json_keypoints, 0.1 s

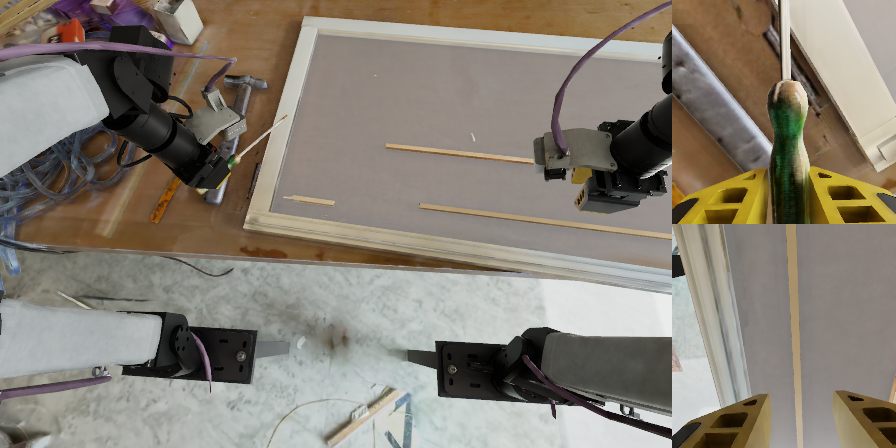R 251 -330 127, -1 1 -100, 100 -10 -1, 32. L 288 234 80, 13 -16 -98, -62 -78 4, 19. Camera 27 -8 545, 35 6 -93, 5 -100 -4
{"right": {"points": [251.9, -331.0, 246.8, 225.0, -327.6, 127.1, 276.4, -332.7, 126.5]}, "left": {"points": [272.8, 252.3, 197.7, 276.1, 218.6, 81.0, 300.2, 248.8, 79.3]}}

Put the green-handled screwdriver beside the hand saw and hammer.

{"left": {"points": [257.9, 282.6, 203.1, 278.3, 261.5, 86.3, 286.3, 279.8, 86.1]}}
